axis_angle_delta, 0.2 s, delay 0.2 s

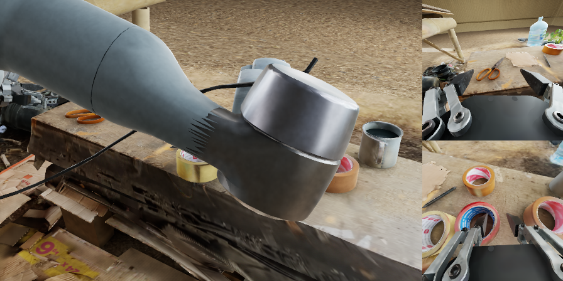R 547 -310 56, 61 22 -77, 34 -94 1, 45. L 423 220 113, 95 -13 -28, -15 -99 -3, 101. Camera -258 -671 561, 74 47 -48, 54 -84 0

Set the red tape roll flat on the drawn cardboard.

right position: 0.0 0.2 -2.0; rotation: 0.68 -0.36 -0.64 0.1; gripper: 0.0
